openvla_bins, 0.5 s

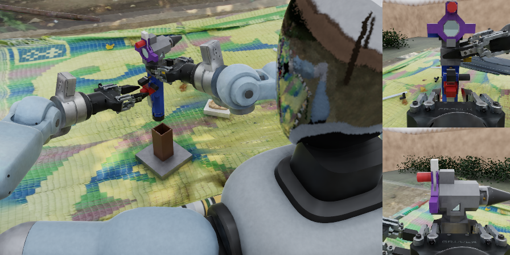R -98 -170 975, -69 -27 67, 71 -46 54, 43. L -136 -99 980, 68 -27 68, 70 49 -51, 39. Camera 883, 0 -75 -66

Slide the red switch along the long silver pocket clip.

128 128 128 128 128 128 0 135 127 135 127 129 126 96
